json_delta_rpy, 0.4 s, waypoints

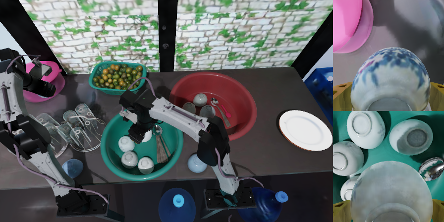R 261 48 155, 8 17 -98, 83 -56 -2, 77. L 462 506 238, 46 13 -88, -28 -92 -28, 71. Camera -125 -46 865, 57 -1 -82, -4 -100 -1

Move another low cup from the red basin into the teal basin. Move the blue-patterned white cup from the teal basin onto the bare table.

{"right": {"position": {"x": -9.3, "y": 5.7, "z": -66.1}, "rotation": {"roll": -2.4, "pitch": 0.2, "yaw": 4.2}, "grip": 0.38}, "left": {"position": {"x": 8.4, "y": 8.4, "z": -81.2}, "rotation": {"roll": -6.0, "pitch": 9.6, "yaw": -8.5}, "grip": 0.32}}
